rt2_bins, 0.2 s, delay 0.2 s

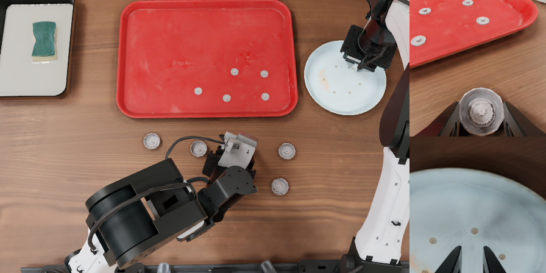R 453 -314 36, 0 0 -100, -45 -89 0, 17. L 275 -51 12, 80 -38 -47, -43 -90 -1, 35. Camera 17 29 913, 30 0 -95, -2 -100 0

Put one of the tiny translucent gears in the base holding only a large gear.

0 128 127 124 128 128 128 211 128 128 128 128 128 128 175
